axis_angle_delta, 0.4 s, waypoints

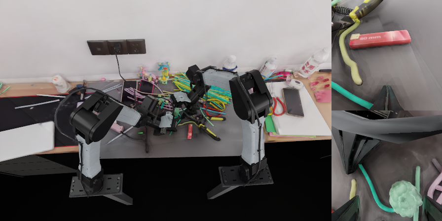R 301 -61 52, -28 58 -76, 93 35 -8, 65. L 227 -30 13, -16 -81 -57, -96 25 -9, 0. Camera -146 24 861, 49 -2 -87, -6 -100 -1

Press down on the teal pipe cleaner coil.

right position: 2.3 -2.8 6.7; rotation: 0.40 -0.91 0.11 3.6; gripper: 6.8
left position: 0.4 -0.6 2.8; rotation: -0.63 -0.77 0.01 3.9
